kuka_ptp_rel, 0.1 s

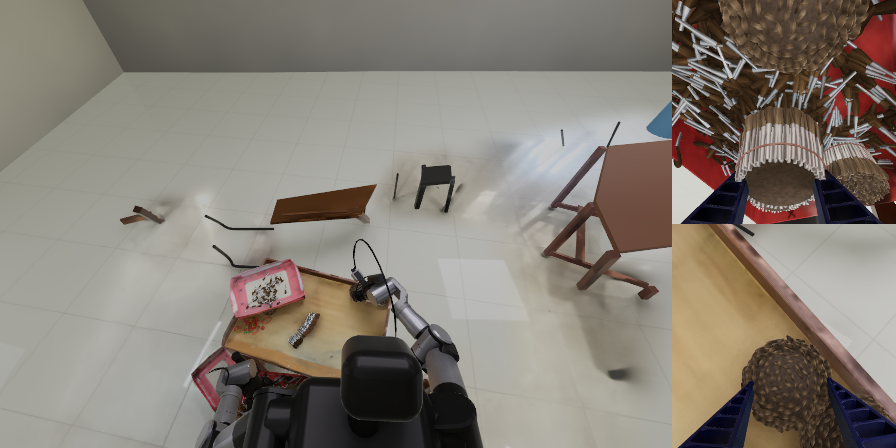R joints -61 -19 42 -52 -49 52 -94, 557 -23 56, 43 36 -83, 63 -78 -1, 60. L joints 7 38 -4 -76 56 75 43, 112 368 -117, -17 -23 -96, 87 -49 -4, 48. Camera -45 49 1302, 63 3 -77, 3 -100 -1

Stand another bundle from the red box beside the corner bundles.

R: PTP_REL {A1 -0.04, A2 -1.19, A3 -0.25, A4 -3.23, A5 0.14, A6 2.19, A7 1.77}
R: GRIP(61.0)
L: PTP_REL {A1 -0.97, A2 0.50, A3 1.57, A4 1.20, A5 3.25, A6 3.05, A7 -1.15}
L: GRIP(3.5)
